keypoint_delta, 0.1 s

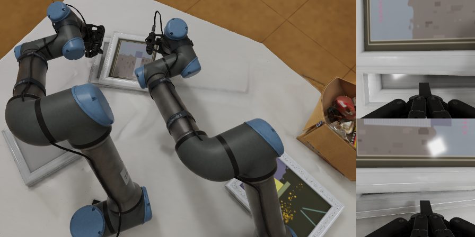R -52 1076 623, -16 97 16, 17 -14 98, 0. L -350 1077 674, 20 97 10, -17 14 -98, 1. Camera 1148, 0 95 31, 100 0 0

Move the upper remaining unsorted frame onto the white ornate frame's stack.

R498513501502501495503500504 L499513500501500504500501496
